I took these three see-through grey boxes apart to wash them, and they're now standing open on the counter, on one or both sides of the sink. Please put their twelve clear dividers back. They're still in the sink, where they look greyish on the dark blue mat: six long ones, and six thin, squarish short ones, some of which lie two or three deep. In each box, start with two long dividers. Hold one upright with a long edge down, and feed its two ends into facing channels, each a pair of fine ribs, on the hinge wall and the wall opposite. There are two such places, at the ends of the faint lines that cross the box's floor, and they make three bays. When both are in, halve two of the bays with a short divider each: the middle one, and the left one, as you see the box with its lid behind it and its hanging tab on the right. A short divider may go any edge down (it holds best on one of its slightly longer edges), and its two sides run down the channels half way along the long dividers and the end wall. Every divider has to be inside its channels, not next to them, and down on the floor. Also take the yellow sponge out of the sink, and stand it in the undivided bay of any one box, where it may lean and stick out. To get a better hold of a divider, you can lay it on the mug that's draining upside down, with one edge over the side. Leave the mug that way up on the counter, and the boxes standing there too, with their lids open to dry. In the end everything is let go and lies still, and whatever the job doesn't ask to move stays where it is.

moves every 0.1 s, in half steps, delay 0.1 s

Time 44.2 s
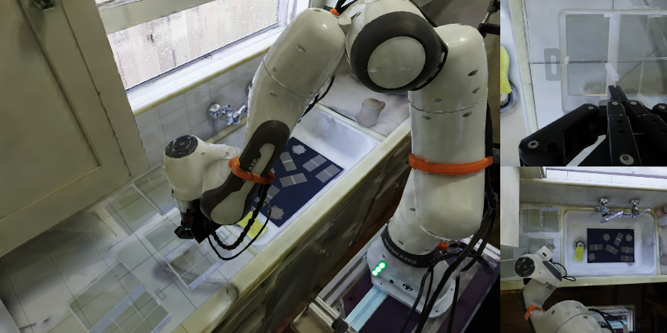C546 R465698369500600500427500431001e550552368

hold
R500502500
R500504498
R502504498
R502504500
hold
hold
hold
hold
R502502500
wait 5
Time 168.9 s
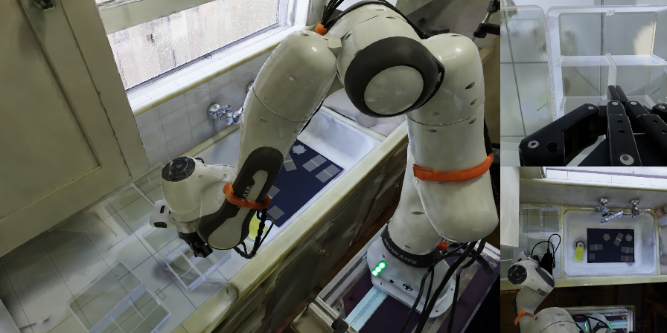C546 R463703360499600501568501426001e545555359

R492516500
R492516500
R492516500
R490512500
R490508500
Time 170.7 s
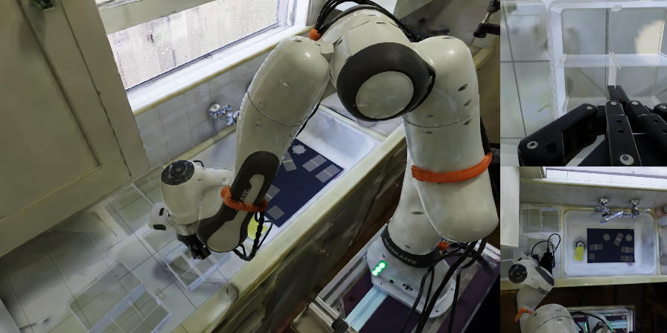C546 R462706360499600501567502426008e543556359

R500498500500500500505
R496490502
R496486502
R500488502
R502490500
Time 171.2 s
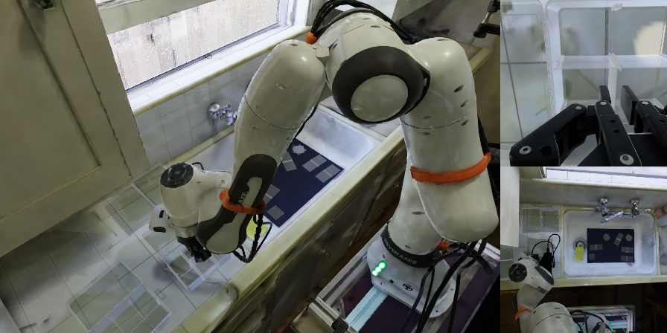C546 R462707360499600501567501426018e542557359

R506490500
R506492500
R506492500
R508474498
R510458498
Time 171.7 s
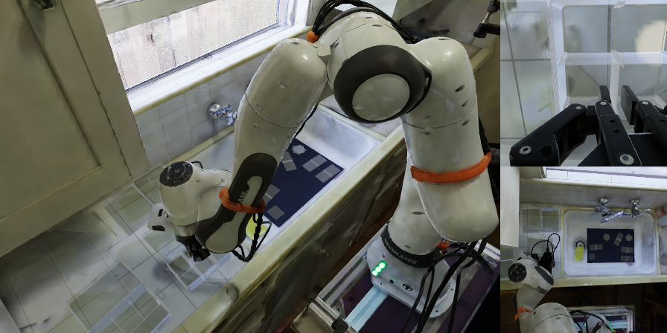C546 R461706360498600501567502426018e543556359

R504444488
R500436478
R495436466
R493440458
R495460466
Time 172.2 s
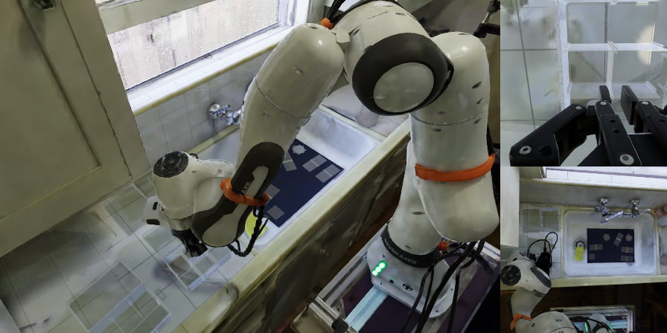C546 R460695357498600502568503426018e547552358

R497478476
R498494488
R500504494
R500506494
R498506494
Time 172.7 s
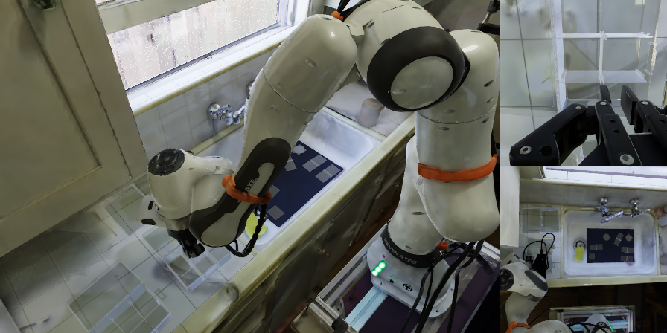C546 R460692355498600502568503427018e550550357

R498506494
R496506496
R496504498
R496504500
R494504502
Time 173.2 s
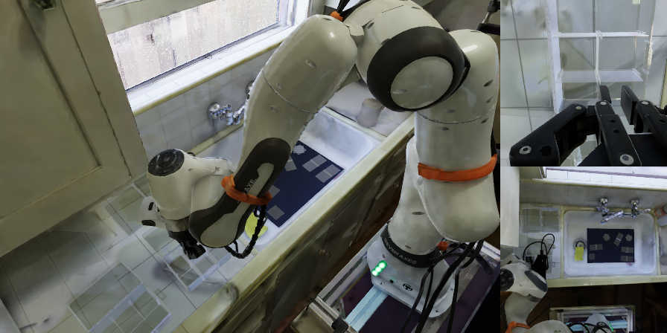C546 R460693354499600501567502426018e550551357

R496502502
R496502502
hold
hold
hold
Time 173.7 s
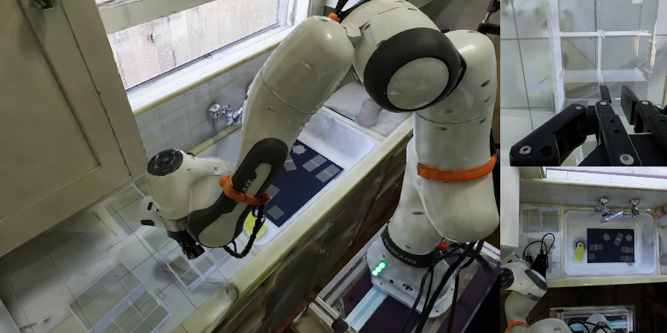C546 R459693354499600501567501426018e549551357

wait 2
R509504528500512500540
R517510556500526500540
R519512562500528500539
R526516577502536500530
R530518581502542500519
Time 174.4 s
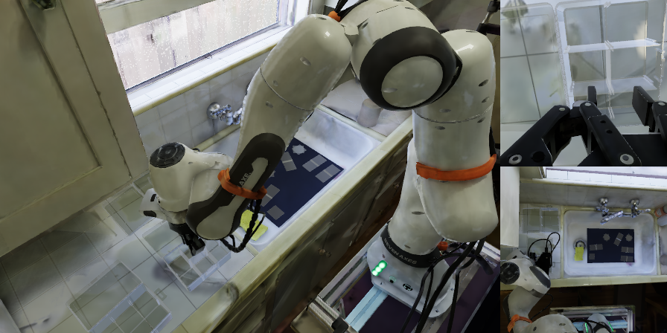C546 R460694362500600501559500419050e549551359

R527516565502538502510
R528516569500540504500
R528518573500544504500
R525516561502538504500
R528516569502540504500
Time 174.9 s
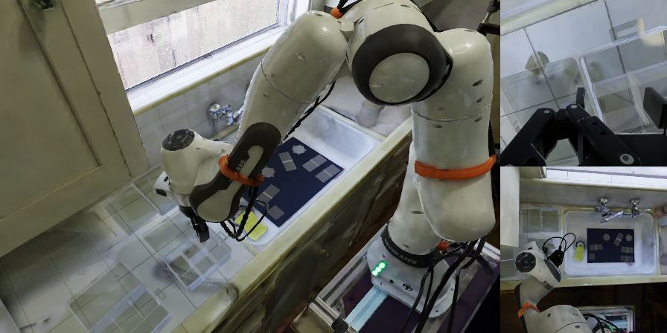C546 R465697376502600500538499408061e549552363

R530518573502544504500
R527516561502538504500
R530518569502540504500
R532518573504544506500
R529516559504538506500
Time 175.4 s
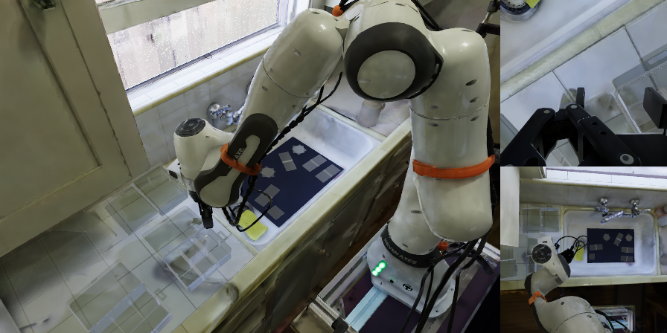C546 R470700389502600500516499401061e549552366

R535516565504540504500
R538518569502544504500
R533514559502538504500
R536516567504540504500
R540518571504544504500
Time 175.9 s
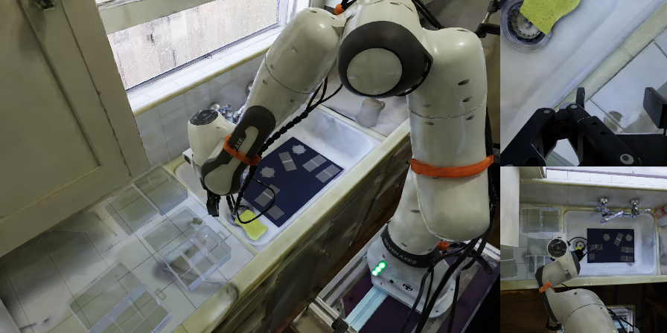C546 R475702401502600499493499400061e549553369

R535516557504538504500
R541518563504540504500
R544518567504544504500
R539516557504538504500
R545516563504540502500
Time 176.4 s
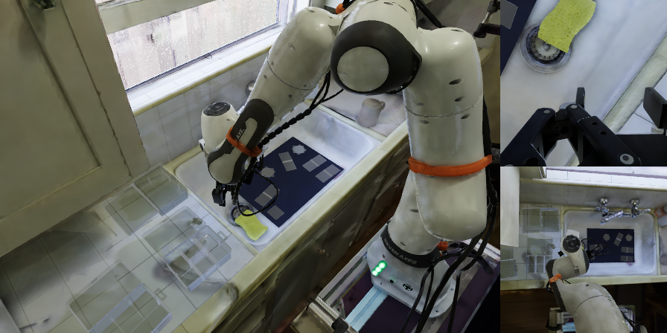C546 R482705413501600499470499405061e549554373

R548518567504544502500
R541516555504538502500
R547518561504540502500
R551518565504542502500
R545514557506538502500
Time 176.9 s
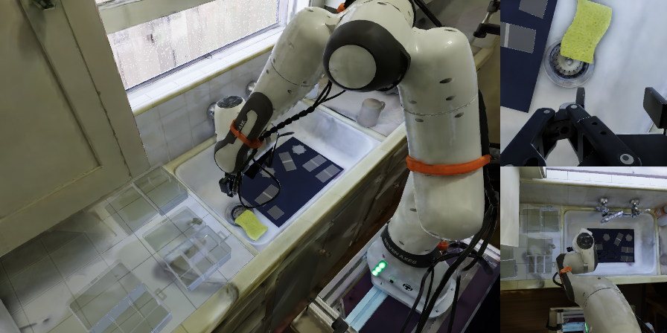C546 R489708423501600498449499414061e549556377

R551516563506540502500
R553518565506544502500
R547516555506538502500
R551518561506540502500
R555518565506544502500
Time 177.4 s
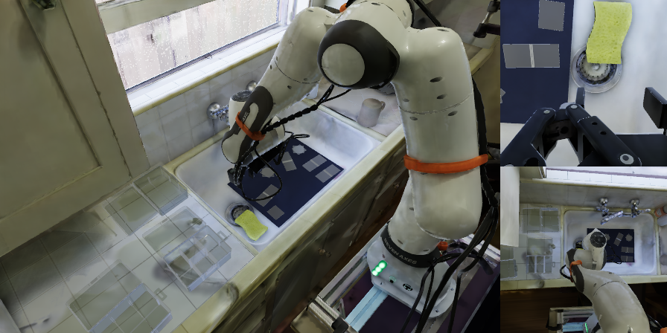C546 R498711434501600498431499428061e549557382

R547514557506538502500
R551516563506540502500
R552516569506544502500
R543514561504538500500
R546516569504540500500
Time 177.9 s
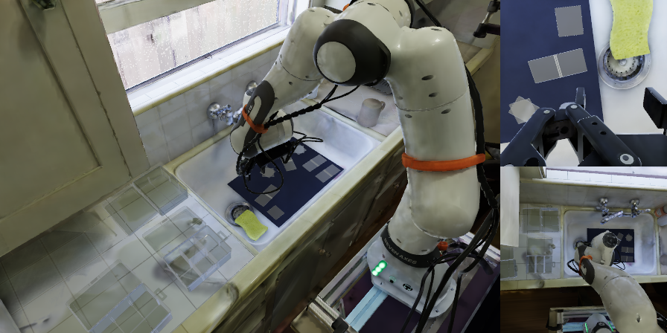C546 R507714444500600499416499446061e550559386

R548518573506544500500
R543516561504538500500
R548518567504540500500
R550520571504542500500
R543516563504538498500
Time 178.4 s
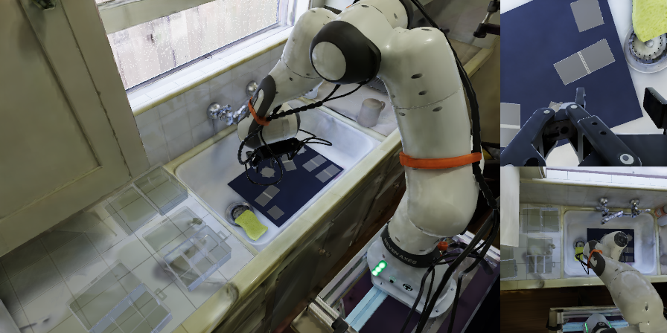C546 R515717455499600499406498467061e550562392

R548518569504540498500
R552520571504544498500
R543518559504538498500
R551518565502540498500
R552520569502544498500
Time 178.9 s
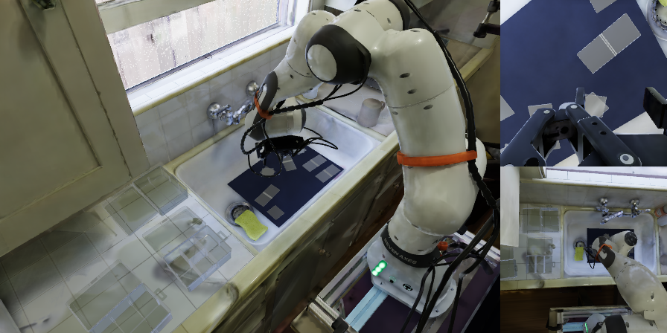C546 R523720465499600500401499486061e551566397

R545516559502538498500
R551518565502540498500
R554518569502544498500
R545516559500538498500
R551518565500540498500
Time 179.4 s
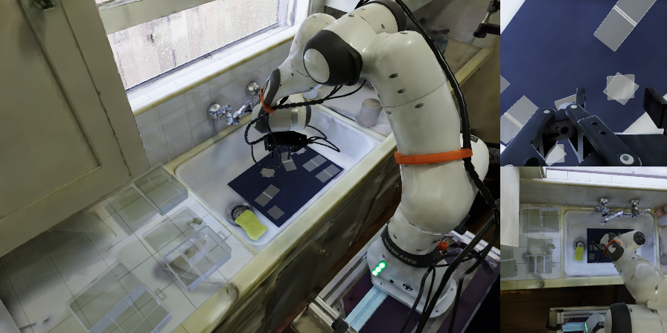C546 R533723476499600501401499512061e551571402

R554518571502544498500
R547516561502538498500
R550518567502540498500
R554520571500544498500
R547516561500538498500
